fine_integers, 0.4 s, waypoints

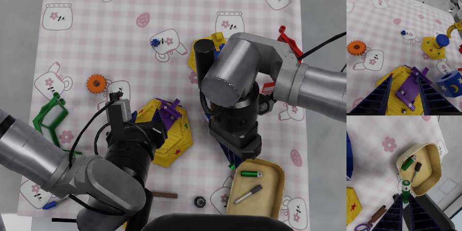R 249 -118 99, -41 -18 -89, -60 -69 41, 14. L 353 82 110, 76 -12 -64, 8 -96 28, 50. Camera 162 15 968, 21 1 -98, 3 -100 0
24947,-11808,9903,25757,-10303,-4671,1369,35331,8151,10991,26445,2837,12124,4954

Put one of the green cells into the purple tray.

28818,-7658,10048,27087,-9552,-2823,0,34997,8898,10876,25433,260,13396,5817
